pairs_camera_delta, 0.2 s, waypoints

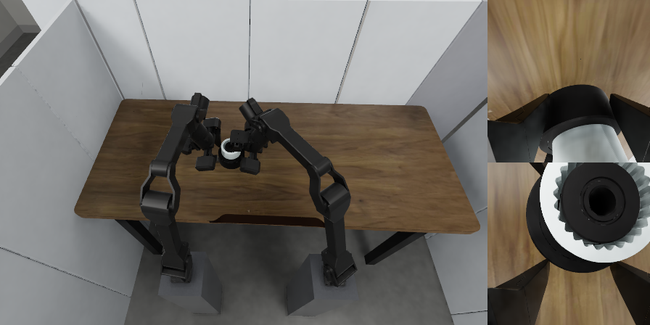R 4 -25 930, -35 38 86, 10 -90 43, 60. L -91 -33 933, 34 41 85, 8 -91 41, 58. Camera 865, -2 -56 -83

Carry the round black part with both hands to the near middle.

R: position x=+11 y=+0 z=+2 rotation rx=+0.4 ry=-0.9 rz=-0.5 grip=+1 | L: position x=+19 y=+1 z=+2 rotation rx=+0.0 ry=+0.4 rz=-0.3
